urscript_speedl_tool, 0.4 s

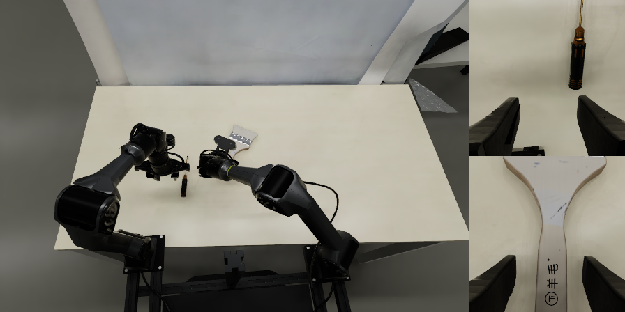R -9 934 454, 24 85 48, 90 -1 -43, 55. L -205 840 354, -1 100 -5, 100 1 0, 50. Camera 953, 2 89 46, 100 -2 0

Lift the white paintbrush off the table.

speedl(in_tool([0.000, 0.000, 0.000, 0.00, 0.00, 0.01]), a=5) # right
rq_move(255) # right
speedl(in_tool([0.000, 0.000, 0.000, 0.00, 0.00, 0.00]), a=5) # left
rq_move(128) # left
